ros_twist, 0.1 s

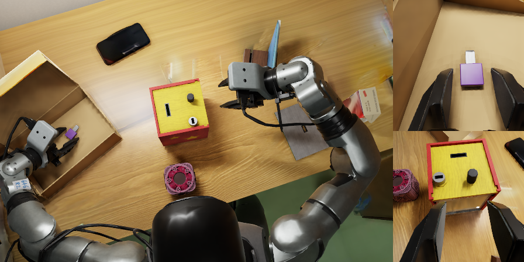R 305 -80 195, 7 78 -62, 100 -10 0, 36. L 312 298 15, 52 -56 -64, -72 -69 2, 35. Camera 97 10 942, 19 -3 -98, -15 -99 0

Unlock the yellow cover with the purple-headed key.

right_twist: {linear: {x: 0.000, y: 0.000, z: 0.000}, angular: {x: 0.00, y: 0.00, z: 0.00}}
right_gripper: {position: 0.036}
left_twist: {linear: {x: 0.000, y: 0.000, z: 0.000}, angular: {x: 0.00, y: 0.00, z: 0.00}}
left_gripper: {position: 0.036}
